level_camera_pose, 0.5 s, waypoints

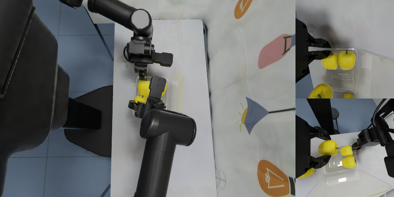R -37 754 113, -22 93 30, 94 28 -18, 62. L -30 839 273, 1 99 -13, -10 -12 -99, 9. Camera 889, -1 98 19, 100 1 0
R491689278478593530594528482062 L493710318501599487490488401009

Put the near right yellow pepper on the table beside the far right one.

R497689268472593524596528504032 L497707362509598484497484401000
